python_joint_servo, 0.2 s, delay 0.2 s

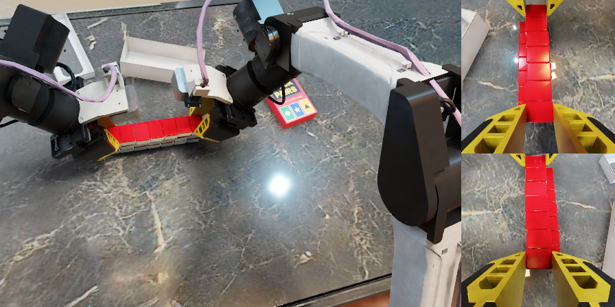R joints 20 125 95 -52 -36 -77, 387 -72 66, -8 59 -80, 99 15 1, 28. L joints -23 111 72 -28 31 52, 363 66 67, 12 -61 -79, -99 -16 -2, 28. Camera 3 15 693, 45 -18 -87, -9 -98 16
right.servo_j([0.341, 2.178, 1.665, -0.907, -0.626, -1.344])
right.gripper.move(0.028)
left.servo_j([-0.396, 1.943, 1.263, -0.483, 0.543, 0.900])
left.gripper.move(0.028)

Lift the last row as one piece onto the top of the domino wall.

right.servo_j([0.378, 2.247, 1.759, -0.931, -0.759, -1.338])
right.gripper.move(0.017)
left.servo_j([-0.395, 1.986, 1.357, -0.463, 0.640, 0.951])
left.gripper.move(0.018)
